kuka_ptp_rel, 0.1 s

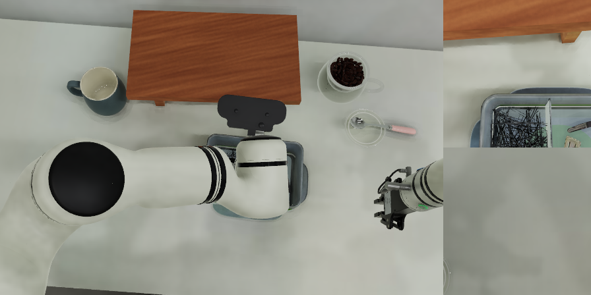R joints 33 67 -130 -101 69 76 141, 258 -306 122, 0 0 -100, -99 11 0, 18. L joints -100 -117 -12 -49 -83 53 99, 348 -64 94, 27 -3 -96, -12 -99 0, 24. Camera 149 2 851, 30 -2 -95, -1 -100 2

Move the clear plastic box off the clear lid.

L: PTP_REL {A1 1.18, A2 -2.45, A3 0.60, A4 3.54, A5 0.10, A6 -1.20, A7 1.54}
